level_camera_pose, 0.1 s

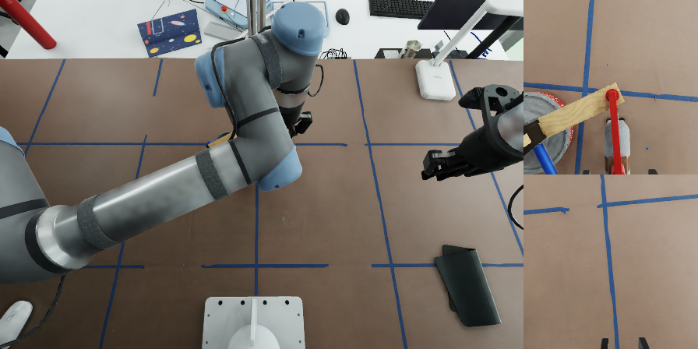R 391 464 174, 0 100 0, 100 0 -10, 30. L 52 527 304, 0 100 0, 100 0 9, 54. Camera 696, 1 94 35, 100 -1 0
R598616294500600500600500490030 L513632326500600500600500509054

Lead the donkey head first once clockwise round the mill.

hold
